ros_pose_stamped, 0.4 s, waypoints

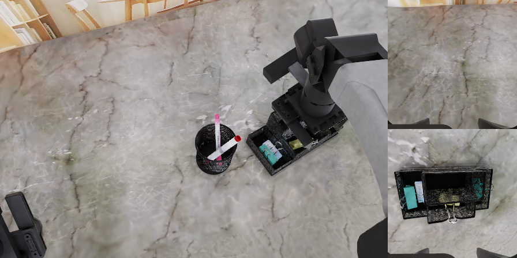R 342 -322 145, 9 -20 -98, 26 -94 22, 70. L 299 251 198, 71 0 -70, 0 -100 0, 74. Camera 147 1 742, 42 -12 -90, -27 -96 0
right_pose: {position: {x: 0.3421, y: -0.3216, z: 0.1448}, orientation: {x: 0.985, y: 0.136, z: 0.029, w: 0.107}}
right_gripper: {position: 0.0702}
left_pose: {position: {x: 0.2991, y: 0.2513, z: 0.1980}, orientation: {x: -0.923, y: -0.001, z: -0.385, w: 0.000}}
left_gripper: {position: 0.0740}

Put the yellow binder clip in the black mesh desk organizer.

right_pose: {position: {x: 0.3032, y: -0.3098, z: 0.1703}, orientation: {x: 0.985, y: 0.138, z: 0.014, w: 0.100}}
right_gripper: {position: 0.0740}
left_pose: {position: {x: 0.2991, y: 0.2513, z: 0.1980}, orientation: {x: -0.923, y: -0.001, z: -0.386, w: 0.001}}
